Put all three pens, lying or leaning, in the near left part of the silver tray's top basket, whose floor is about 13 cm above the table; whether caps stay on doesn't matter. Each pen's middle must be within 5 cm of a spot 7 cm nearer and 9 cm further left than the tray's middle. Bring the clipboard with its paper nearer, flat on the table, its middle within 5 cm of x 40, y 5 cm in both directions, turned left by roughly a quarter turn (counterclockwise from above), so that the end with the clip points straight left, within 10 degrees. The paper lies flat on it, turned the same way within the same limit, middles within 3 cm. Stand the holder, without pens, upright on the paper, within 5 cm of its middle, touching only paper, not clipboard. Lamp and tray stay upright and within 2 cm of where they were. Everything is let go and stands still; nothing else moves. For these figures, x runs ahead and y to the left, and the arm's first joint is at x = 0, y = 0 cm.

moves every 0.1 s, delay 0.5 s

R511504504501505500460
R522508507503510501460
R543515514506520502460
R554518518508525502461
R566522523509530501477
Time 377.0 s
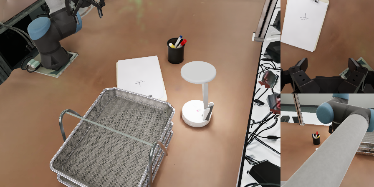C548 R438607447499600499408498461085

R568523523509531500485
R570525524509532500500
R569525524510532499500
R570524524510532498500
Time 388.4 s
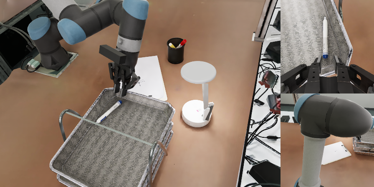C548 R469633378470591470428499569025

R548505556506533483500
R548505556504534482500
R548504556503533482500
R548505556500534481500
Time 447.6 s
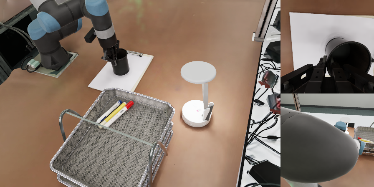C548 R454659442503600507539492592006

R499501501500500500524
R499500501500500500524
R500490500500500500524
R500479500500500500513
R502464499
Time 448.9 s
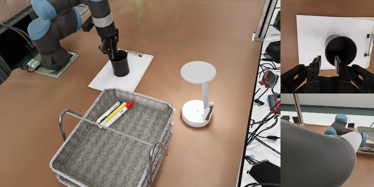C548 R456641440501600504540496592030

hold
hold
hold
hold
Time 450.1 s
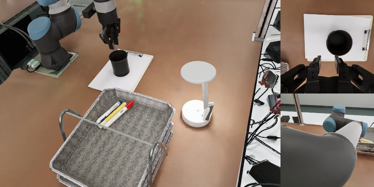C548 R458633440500600500540500592030

done
